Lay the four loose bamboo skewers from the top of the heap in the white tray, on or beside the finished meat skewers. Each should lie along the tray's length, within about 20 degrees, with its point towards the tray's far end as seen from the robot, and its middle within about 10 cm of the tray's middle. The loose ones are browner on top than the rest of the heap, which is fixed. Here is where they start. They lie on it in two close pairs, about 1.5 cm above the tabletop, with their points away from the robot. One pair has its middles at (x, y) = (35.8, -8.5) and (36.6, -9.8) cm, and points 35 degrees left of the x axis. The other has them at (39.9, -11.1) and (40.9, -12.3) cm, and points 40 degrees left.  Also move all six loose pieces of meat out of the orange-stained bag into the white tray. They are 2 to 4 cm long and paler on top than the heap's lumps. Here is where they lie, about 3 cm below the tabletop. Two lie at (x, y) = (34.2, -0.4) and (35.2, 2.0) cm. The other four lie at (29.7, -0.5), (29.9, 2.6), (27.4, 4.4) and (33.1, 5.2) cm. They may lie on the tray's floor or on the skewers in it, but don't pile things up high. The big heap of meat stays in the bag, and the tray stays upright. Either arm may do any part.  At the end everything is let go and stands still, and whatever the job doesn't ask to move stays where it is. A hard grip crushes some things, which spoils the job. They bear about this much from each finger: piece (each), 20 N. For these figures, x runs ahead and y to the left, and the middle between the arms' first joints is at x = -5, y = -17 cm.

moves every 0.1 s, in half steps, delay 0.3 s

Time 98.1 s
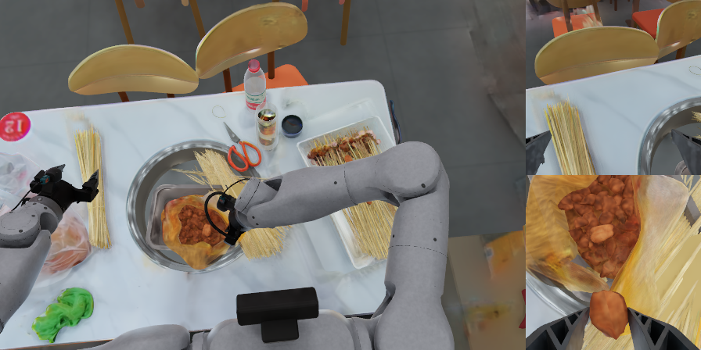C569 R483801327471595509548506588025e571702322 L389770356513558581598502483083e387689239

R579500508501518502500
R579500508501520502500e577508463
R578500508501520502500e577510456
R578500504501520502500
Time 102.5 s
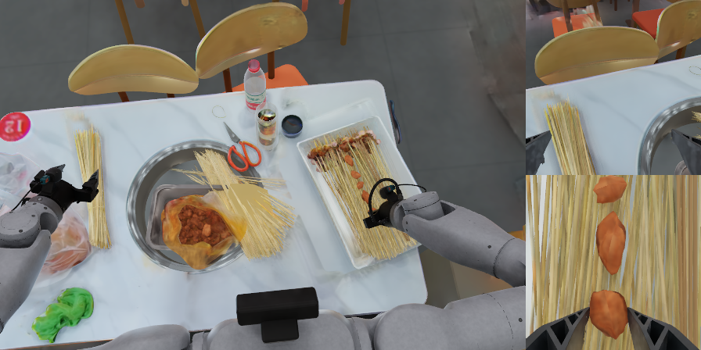C569 R573814338480593531593507537027e624703270 L389770356513558581598502483083e387689239

R502454493
R499442488
R474448491
R450460494502504499500
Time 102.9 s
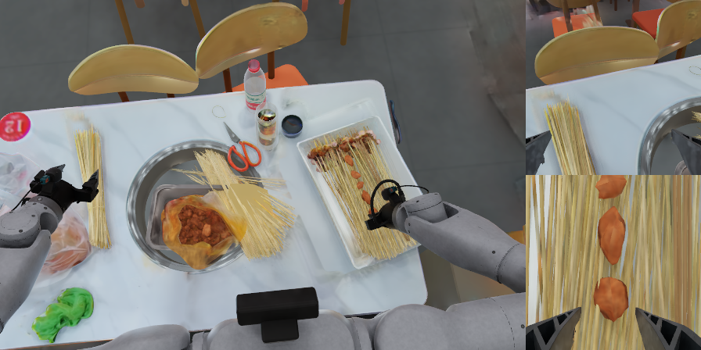C569 R574809335480593530592507538036e625703266 L389770356513558581598502483083e387689239

R429474494500504500500
R422484498500502500500
R420492499500504500500
R419496495498504501500
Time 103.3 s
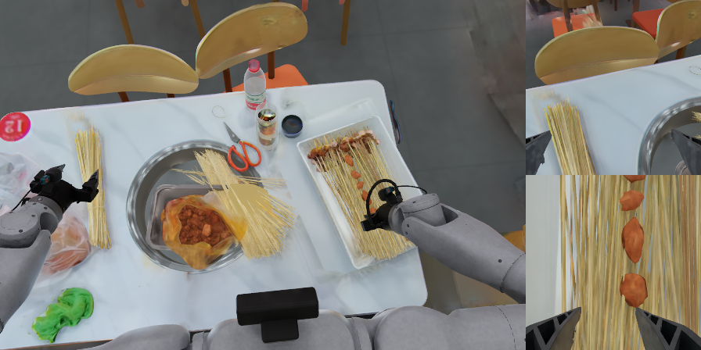C569 R567802333482594530594507534036e625703264 L389770356513558581598502483083e387689239

R419498493496504499500
R419498495496506499500
R417496495498504499500
R417498495498504499500
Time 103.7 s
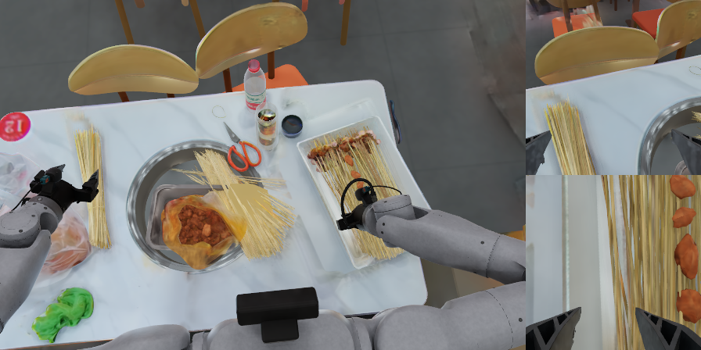C569 R552801332484594530596507528036e621703277 L389770356513558581598502483083e387689239

R417498493496506499500e453524574
R419498495496506499500e448528570
R419500493496508499500
R419500495496506499500
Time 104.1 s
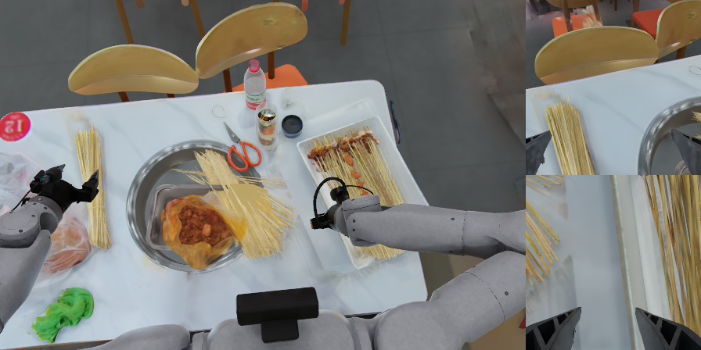C569 R537801332487595529597507522036e613704293 L389770356513558581598502483083e387689239

R417500495498506499500
R422500496498508499500
R419498493496506499500
R419498495496508499500
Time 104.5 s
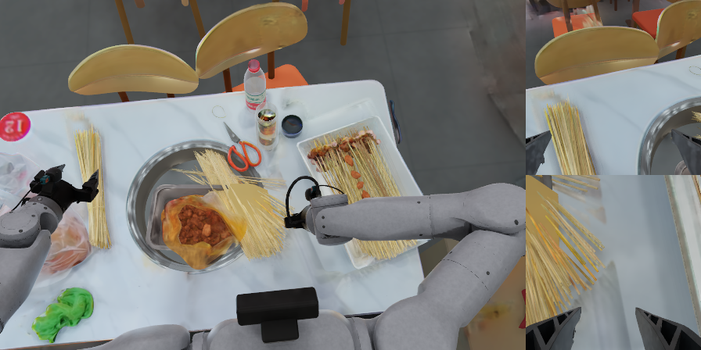C569 R522801331490596527599506515036e601708305 L389770356513558581598502483083e387689239

R419498495496508499500e427530536
R419498493496508499500e426530530
R419500493496508501500
R419500493496508501500
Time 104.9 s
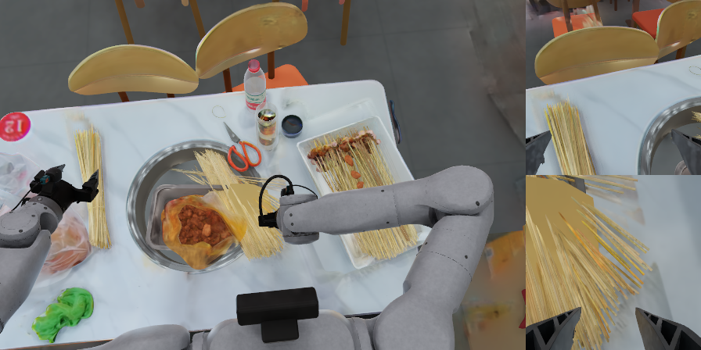C569 R509801330492597525599506509036e589712314 L389770356513558581598502483083e387689239

R421498492496508499500
R421498492496508499500
R421498494496508499500e413496515
R421498494496508499500e412492512
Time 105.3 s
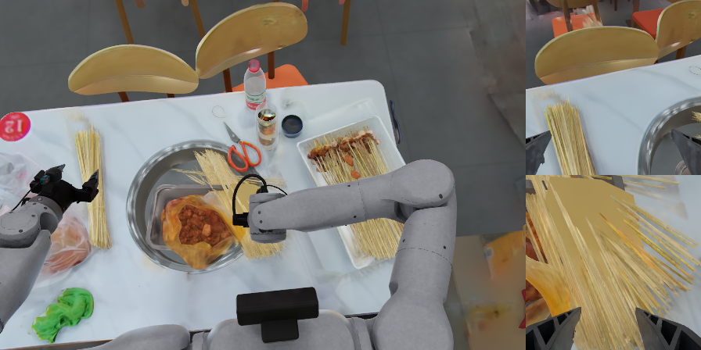C569 R495801330494597522600506501036e574717319 L389770356513558581598502483083e387689239

R420496499499508498500
R422498496498508499500
R423510494498506499500
R426522497498506499500
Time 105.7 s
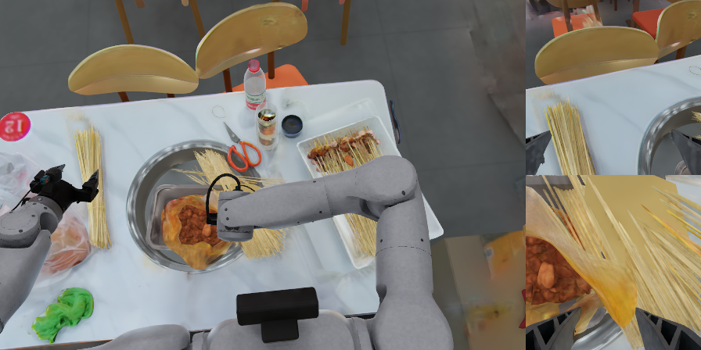C569 R478801329497598520600504494036e556718321 L389770356513558581598502483083e387689239

R429528494496506499500
R445544497
R461558501
R476562505
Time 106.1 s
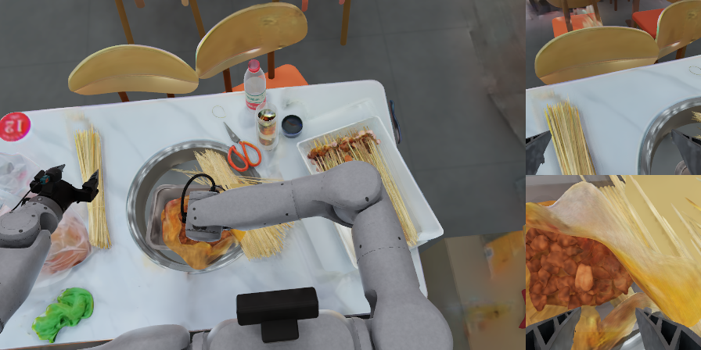C569 R464805329499598518599503489036e542722319 L389770356513558581598502483083e387689239

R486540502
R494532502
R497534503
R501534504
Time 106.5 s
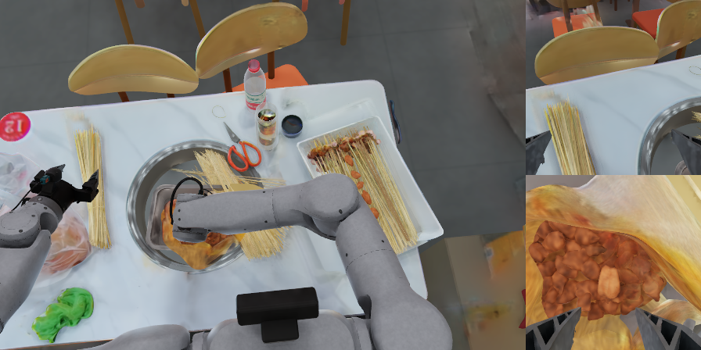C569 R458815330498598518599504488036e534726316 L389770356513558581598502483083e387689239

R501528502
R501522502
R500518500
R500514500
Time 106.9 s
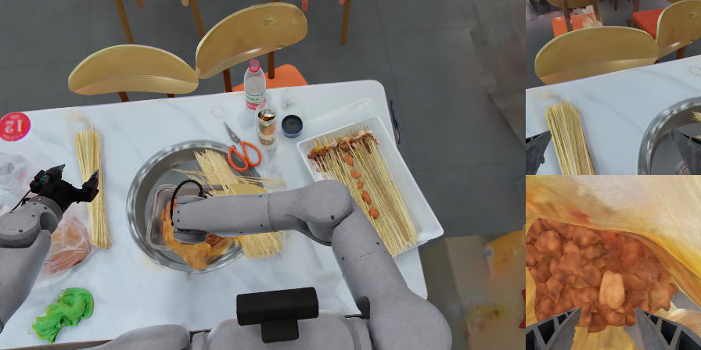C569 R458821331498598518599504488036e532729314 L389770356513558581598502483083e387689239

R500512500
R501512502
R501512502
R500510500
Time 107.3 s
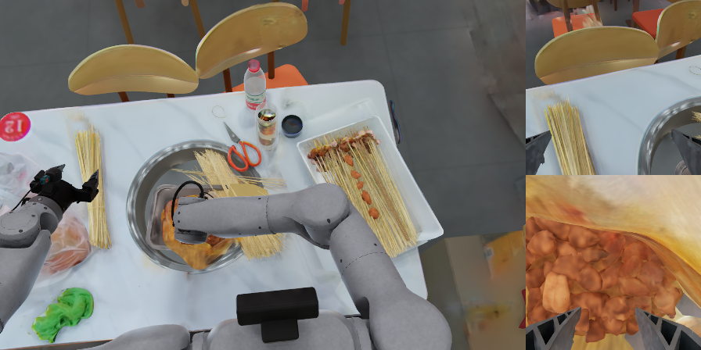C569 R457824331498598517599504488036e531731313 L389770356513558581598502483083e387689239

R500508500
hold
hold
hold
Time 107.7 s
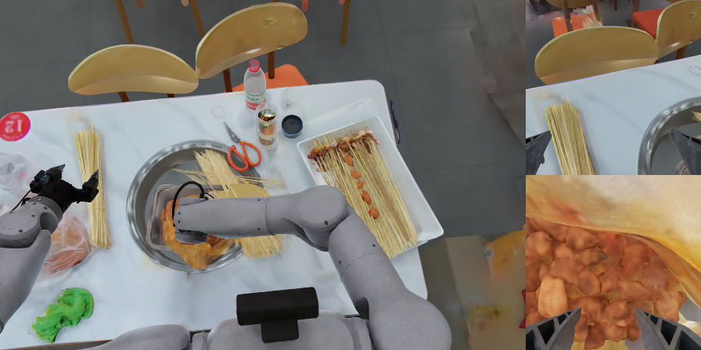C569 R457826332499598517599504488036e530732312 L389770356513558581598502483083e387689239

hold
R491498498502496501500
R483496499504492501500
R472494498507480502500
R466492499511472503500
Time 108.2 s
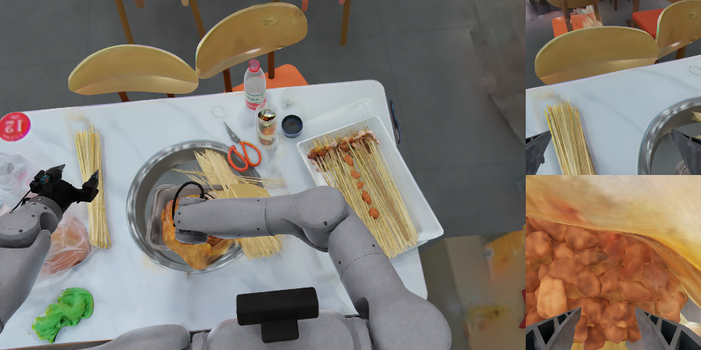C569 R457827332498598518599504489036e530732312 L389770356513558581598502483083e387689239

R475492501509478502500
R479496500506484500500
R482500503504488501500
R484502503504490501500e498512492
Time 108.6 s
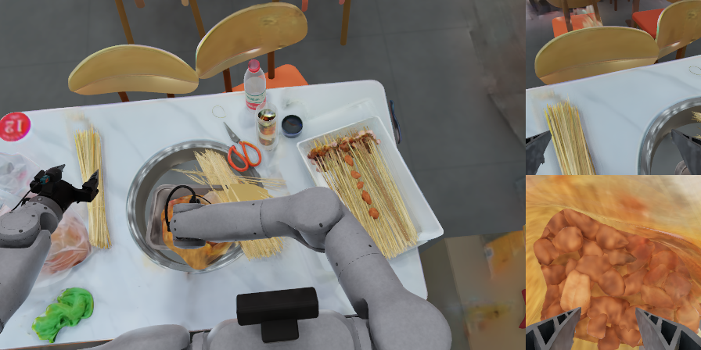C569 R452826332494597523600505504036e527731311 L389770356513558581598502483083e387689239

R488500503504492501500e500514494
R491504497501494502500
R490502501502494501500
R490502501502494501500
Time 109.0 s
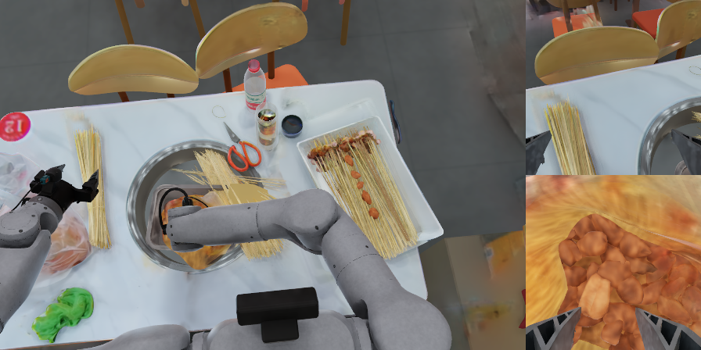C569 R449826332491596526599505513036e526731310 L389770356513558581598502483083e387689239

R491502498502494501500
R496502501
hold
hold
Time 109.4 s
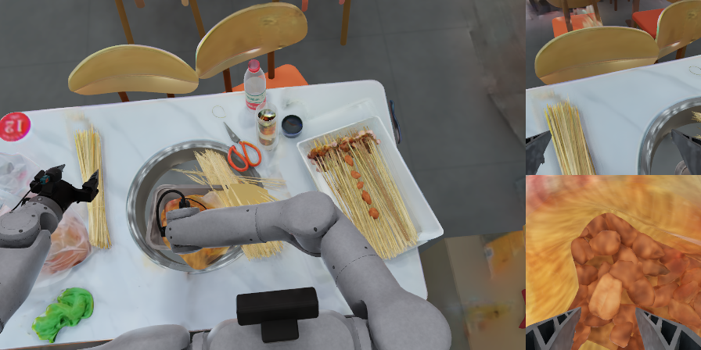C569 R447826332489596527598506517036e525732309 L389770356513558581598502483083e387689239

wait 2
R498508501
R497516503
R499518502
R499514502
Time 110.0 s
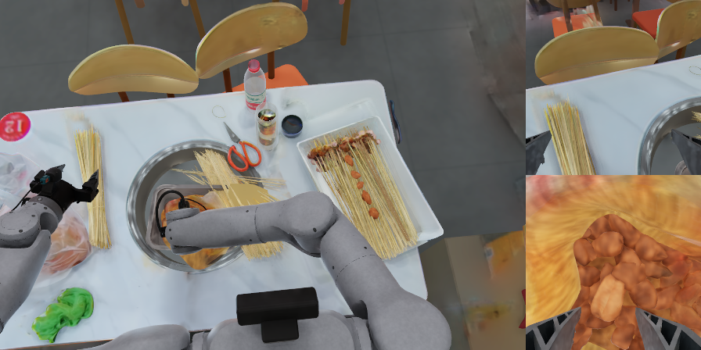C569 R446827333489596527598506518036e525733309 L389770356513558581598502483083e387689239

R499512502
R499512502
R499512502
R499510502e499518488
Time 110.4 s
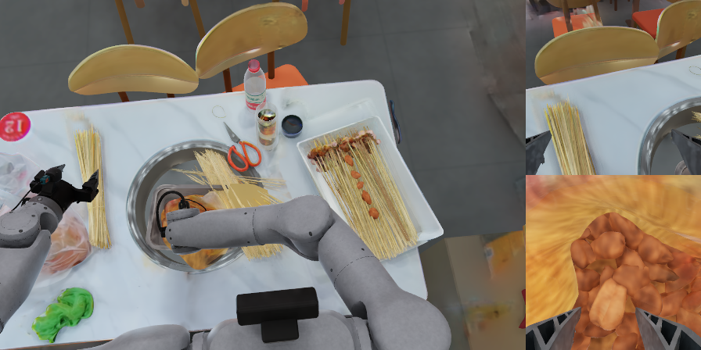C569 R446830333489596527598506518036e524734307 L389770356513558581598502483083e387689239

R499508502e501518489
R501506496
R504502501
hold
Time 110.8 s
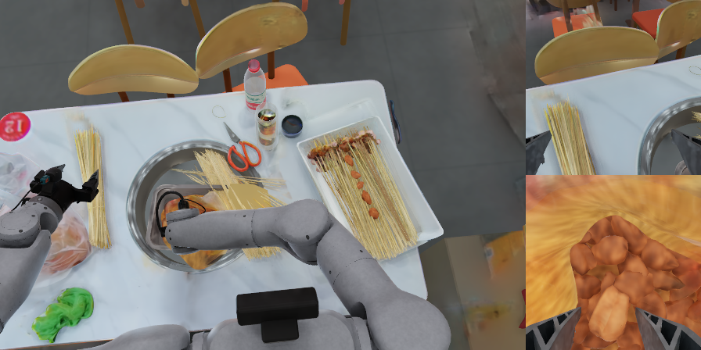C569 R445832334489596527598506518036e523736306 L389770356513558581598502483083e387689239

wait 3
R500500500500500500495
R500500500500500500495
R500500500500500500492
R500500500500500500492
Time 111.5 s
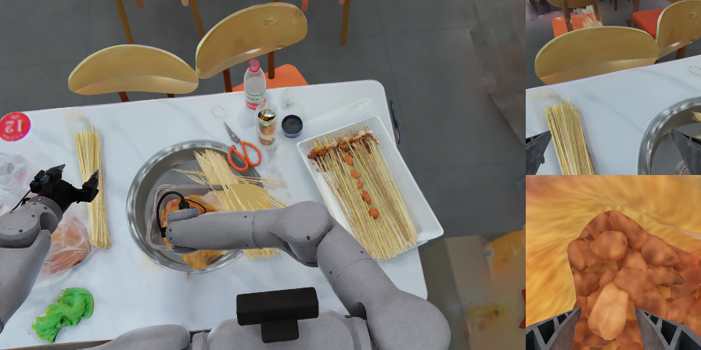C569 R446832334489596527598506518035e523737305 L389770356513558581598502483083e387689239

R500500500500500500492
R500500500500500500492
R500500500500500500492
R500500500500500500492
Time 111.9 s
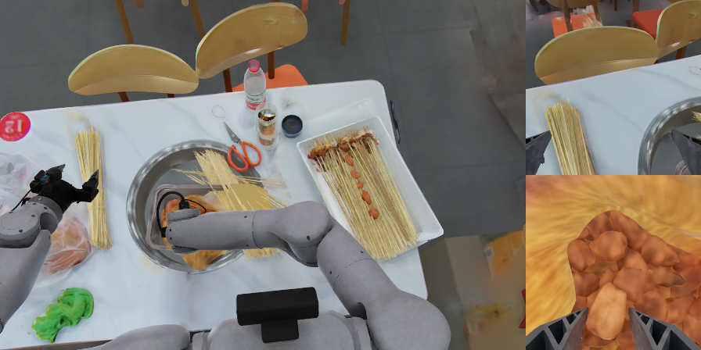C569 R446832334489596527598506518026e523737305 L389770356513558581598502483083e387689239

R500500500500500500495
R500500500500500500495
R501484498500500500506
R504470493
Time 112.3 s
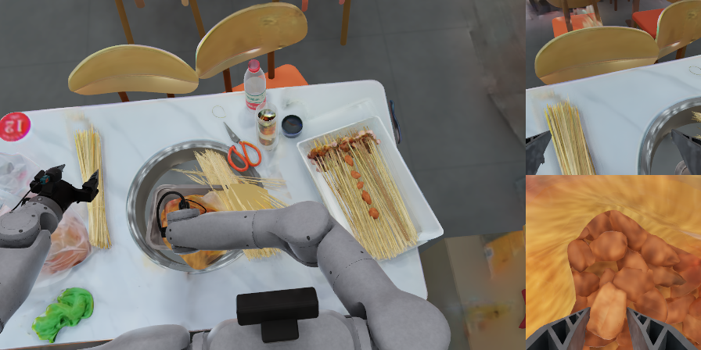C569 R446832334489596527598506518024e524736306 L389770356513558581598502483083e387689239

R504442486
R509424481
R507414481
R509418483e530478524
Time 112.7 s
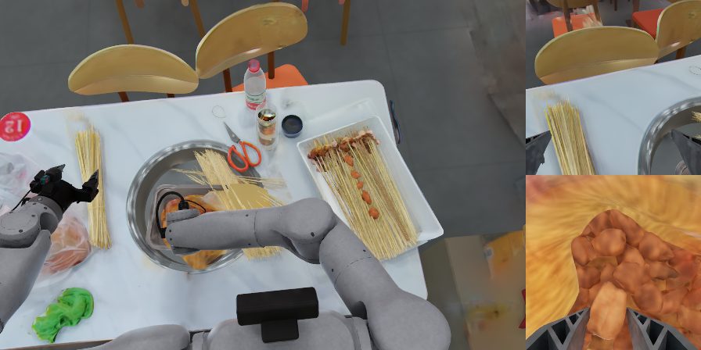C569 R447827332490596527598506517024e526734308 L389770356513558581598502483083e387689239

R528416483e546474530
R548416480
R538448493
R513482502
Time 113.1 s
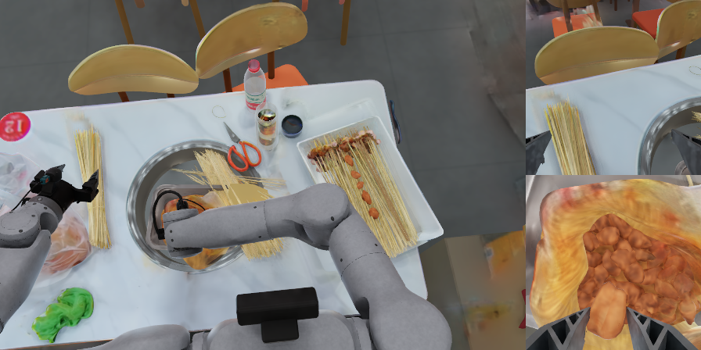C569 R450810327489596527598506518024e532730314 L389770356513558581598502483083e387689239

hold
hold
hold
R530492497500498500500
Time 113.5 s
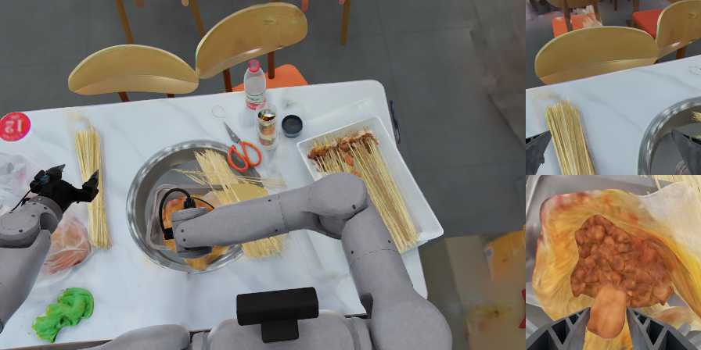C569 R454804326489596527598506518024e539726317 L389770356513558581598502483083e387689239

R559484495
R570484498502498499500
R571492502e562466519
R576498503502496499500e563460517
R579498508
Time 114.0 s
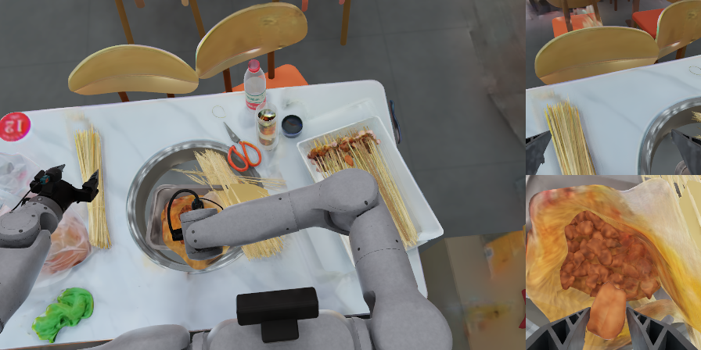C569 R462801324488596527598507519024e546724319 L389770356513558581598502483083e387689239

R578500504502496499500
R578500502
R580500501502498499500
R580500503502498499500
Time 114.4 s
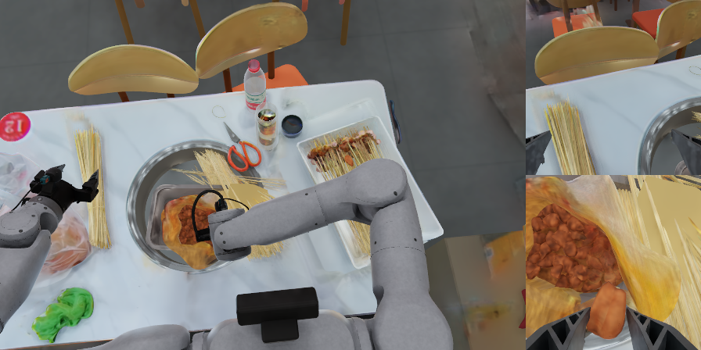C569 R477801324487595528597507522024e560719321 L389770356513558581598502483083e387689239

R580502501502496499500e574472489
R580502501e573472485
R580500501502498499500
R580500501502498499500
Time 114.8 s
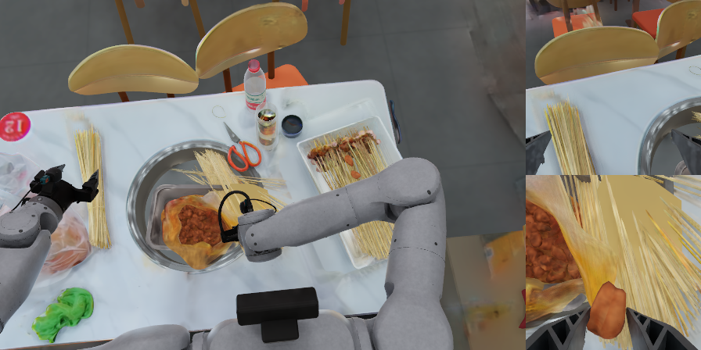C569 R491801324486595528597507524024e574716319 L389770356513558581598502483083e387689239

R580500501502498499500
R580500501502498499500
R580502501502498499500
R579502500500498500500
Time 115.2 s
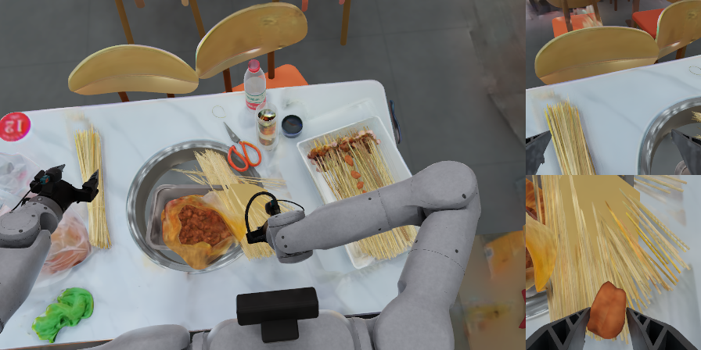C569 R504801324486594529596506527024e587712315 L389770356513558581598502483083e387689239

R581500499500498500500e579490435
R582500501e576490425
R580502497501500502500
R580502495
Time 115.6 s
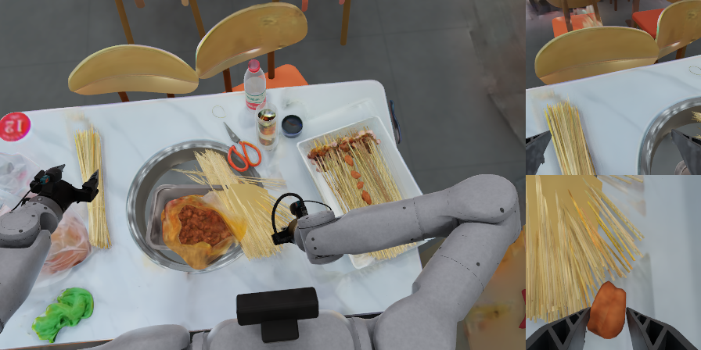C569 R519801324484594530595506530024e601708306 L389770356513558581598502483083e387689239

R583500498502500499500
R579500500
R579502500500500500500
R579500500
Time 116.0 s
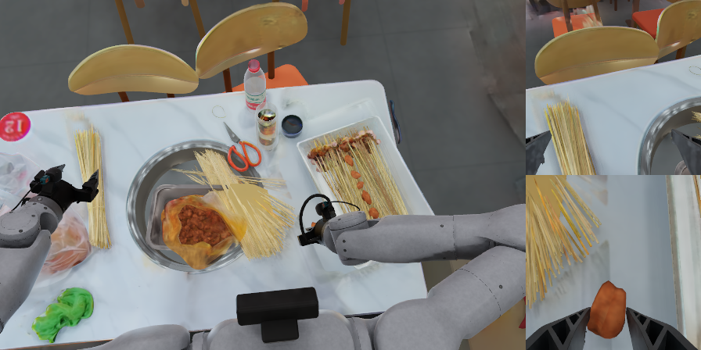C569 R536800324483593531594506533024e615705288 L389770356513558581598502483083e387689239

R584500500502502499500
R584502500502502499500
R583504498500502500500
R582504501500502500500
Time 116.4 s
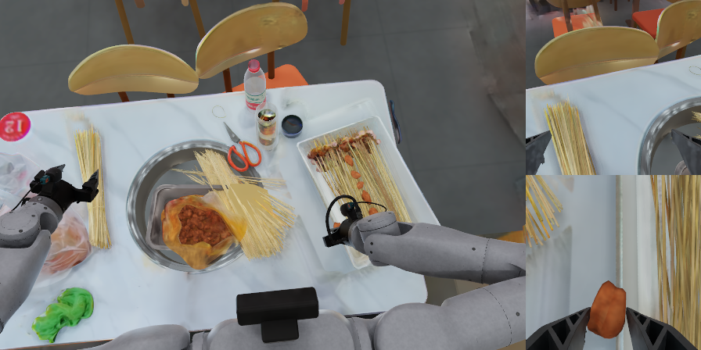C569 R550800324482593532593506536024e623703271 L389770356513558581598502483083e387689239

R580512503502502499500
R579520508
R573524506
R549518502
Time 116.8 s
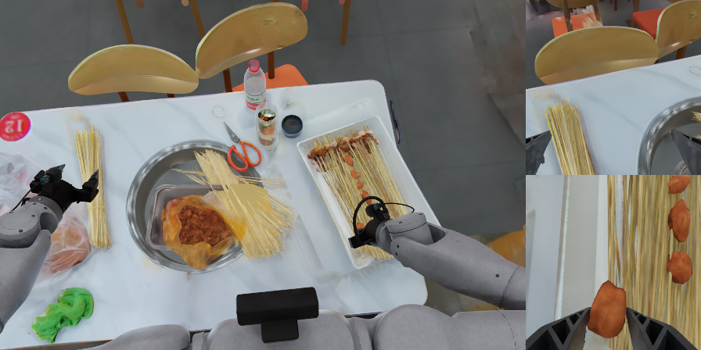C569 R565801324481593533593506537024e626703256 L389770356513558581598502483083e387689239

R526524505500500500500
R513532509
R510536505
R506530505
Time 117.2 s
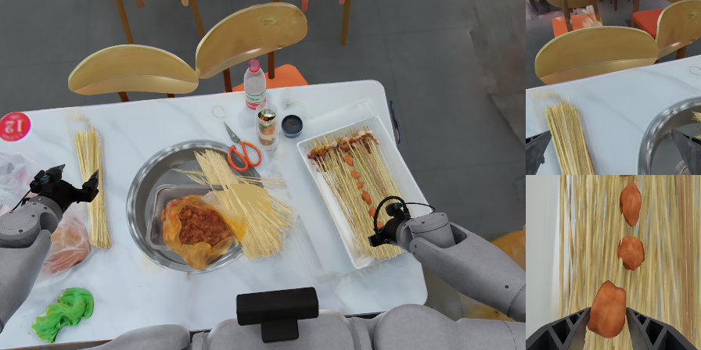C569 R574805326481592534593506536024e626703251 L389770356513558581598502483083e387689239

R505524503
R504520501
R504518499
R502516499
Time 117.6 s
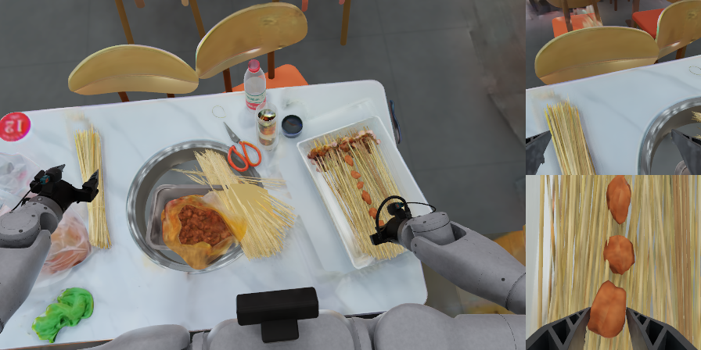C569 R576810327481592534593506537024e626703255 L389770356513558581598502483083e387689239

R502514499
R502514499
R501514498
R501510498
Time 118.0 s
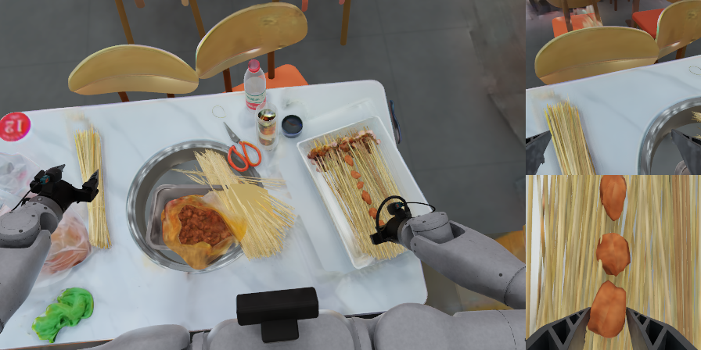C569 R577813328481592534593506537023e626703258 L389770356513558581598502483083e387689239

R501506496
R499504496
R499504496
R499504496
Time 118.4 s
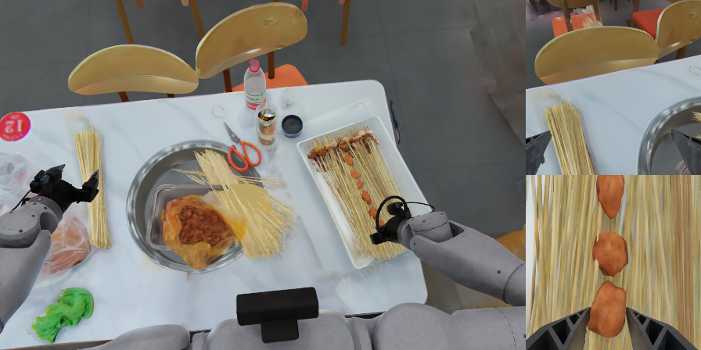C569 R577814328481592534593506537023e626703259 L389770356513558581598502483083e387689239

R501504496
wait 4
R500498500500500500516
R501494498500500500516
R503482495500500500511
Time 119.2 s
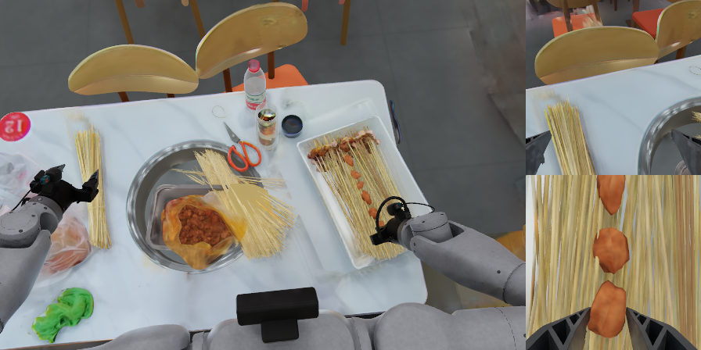C569 R577814328481593533593506537023e626703259 L389770356513558581598502483083e387689239

R505470494
R507452494
R510442491
R506432507499502498500
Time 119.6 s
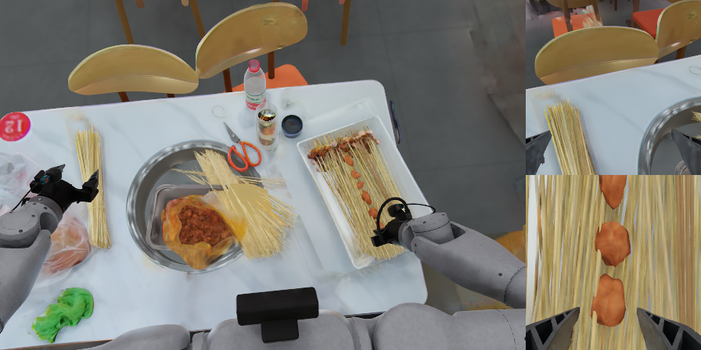C569 R578812326481593532593506537039e626703256 L389770356513558581598502483083e387689239

R503428518
R494424537501500496500
R494430542500502494500
R486418558500500492500
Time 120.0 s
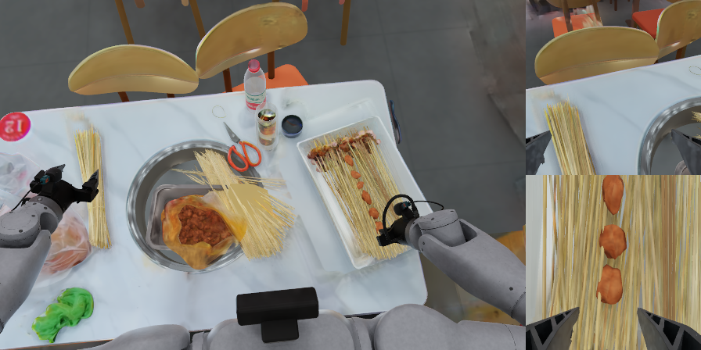C569 R579802325482594530593506537039e626703248 L389770356513558581598502483083e387689239

R482408566497498490500
R481402577500496492500
R479406577507500494500
R486442552507502496500
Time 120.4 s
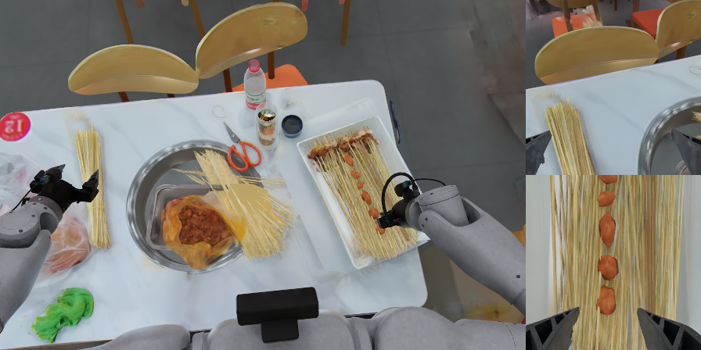C569 R577786334488596526594503535039e626703253 L389770356513558581598502483083e387689239

R494476521
R501496504
hold
hold
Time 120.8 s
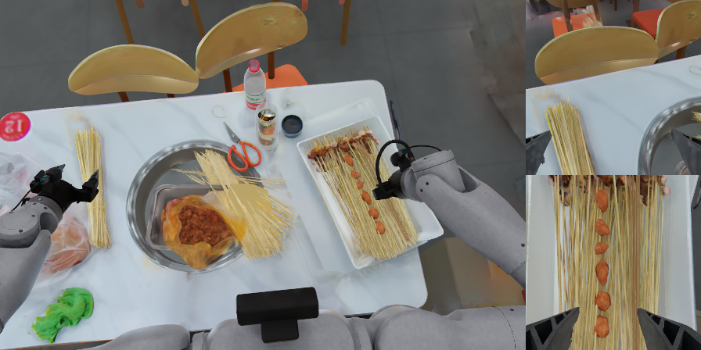C569 R574774343490595528594500534039e625701261 L389770356513558581598502483083e387689239

hold
hold
hold
hold
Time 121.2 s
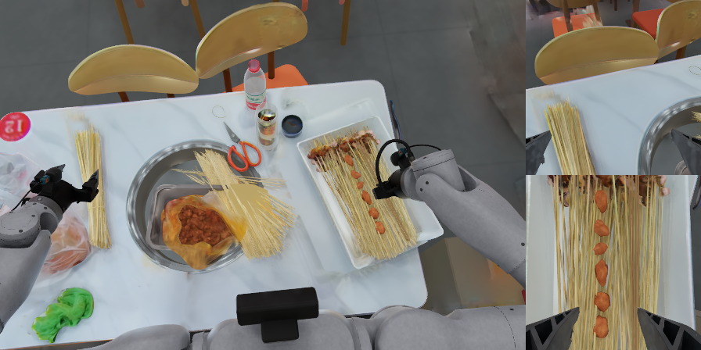C569 R574774343490596528594499534039e625701262 L389770356513558581598502483083e387689239

hold
hold
hold
hold
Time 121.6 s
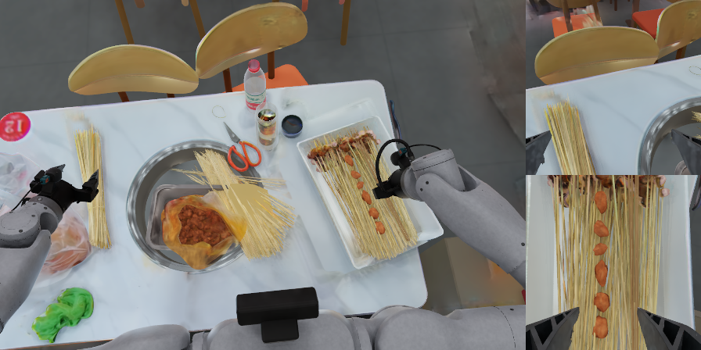C569 R574774343490596528594499534039e625701262 L389770356513558581598502483083e387689239

hold
hold
hold
hold
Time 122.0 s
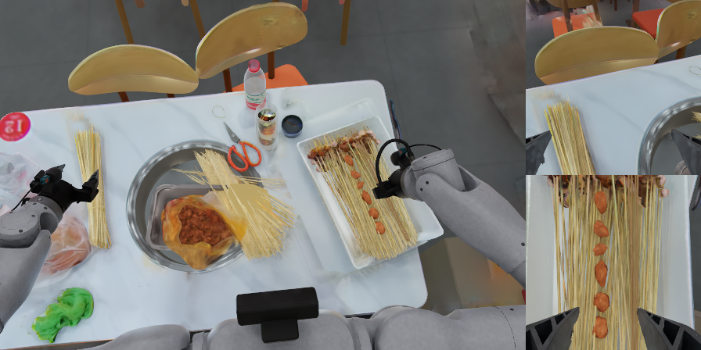C569 R574774343490596528594499534039e625701262 L389770356513558581598502483083e387689239

done
